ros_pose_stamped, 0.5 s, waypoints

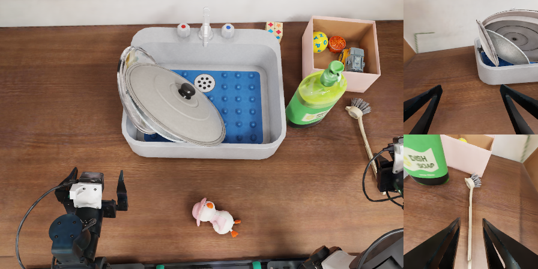R 268 -455 92, 78 0 -62, 12 -98 16, 39. L 227 241 150, 96 -3 -29, -6 -99 -11, 99. Camera 31 16 894, 36 -2 -93, -3 -100 1
right_pose: {position: {x: 0.2681, y: -0.4550, z: 0.0915}, orientation: {x: 0.896, y: 0.088, z: 0.433, w: 0.045}}
right_gripper: {position: 0.0386}
left_pose: {position: {x: 0.2268, y: 0.2409, z: 0.1503}, orientation: {x: -0.801, y: 0.059, z: -0.595, w: 0.025}}
left_gripper: {position: 0.0990}

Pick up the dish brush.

right_pose: {position: {x: 0.2427, y: -0.4612, z: 0.0929}, orientation: {x: 0.880, y: 0.095, z: 0.460, w: 0.063}}
right_gripper: {position: 0.0375}
